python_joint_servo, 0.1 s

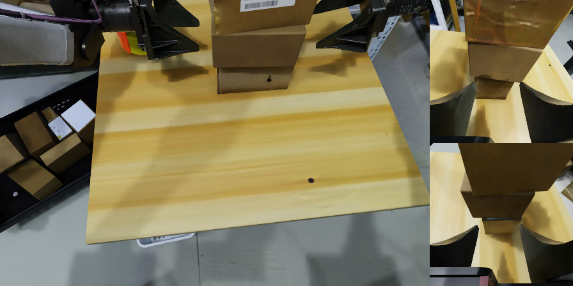R joints -3 139 126 -85 -76 -107, 467 -182 149, 2 97 -24, 99 1 14, 69. L joints -12 130 83 43 76 -5, 466 41 137, 3 -100 -2, -99 -4 15, 69. Camera 53 -16 528, 44 3 -90, 2 -100 -3
right.servo_j([-0.061, 2.421, 2.198, -1.489, -1.319, -1.863])
right.gripper.move(0.069)
left.servo_j([-0.211, 2.271, 1.457, 0.746, 1.326, -0.084])
left.gripper.move(0.069)

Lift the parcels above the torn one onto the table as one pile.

right.servo_j([-0.050, 2.434, 2.222, -1.486, -1.362, -1.887])
left.servo_j([-0.211, 2.279, 1.491, 0.757, 1.352, -0.089])
left.gripper.move(0.068)
